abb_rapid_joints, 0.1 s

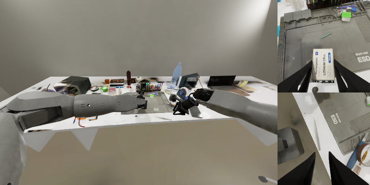R joints -80 -66 90 107 -49 -44 41, 570 -208 84, 18 47 -87, 93 -36 0, 33. L joints 88 37 -104 -102 126 13 -59, 669 42 55, 65 -5 -76, -12 -99 -3, 54. Torso joints -502. Base. Camera 152 61 557, 81 0 -58, 0 -100 1
T_ROB_R: MoveAbsJ [-80.5,-66.4,89.7,106.9,-48.6,-44.5,40.8], vmax, fine, tool0;
T_ROB_R: g_MoveTo 32.7;
T_ROB_L: MoveAbsJ [87.9,36.7,-104.5,-102.0,125.8,12.8,-59.3], vmax, fine, tool0;
T_ROB_L: g_MoveTo 54.5;
Set_torso [-502.4];
Set_base [0.0,0.0,0.0];

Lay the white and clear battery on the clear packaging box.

T_ROB_R: g_MoveTo 33.5;
T_ROB_L: MoveAbsJ [87.8,36.8,-104.4,-102.1,125.6,12.6,-59.3], vmax, fine, tool0;
T_ROB_L: g_MoveTo 48.3;
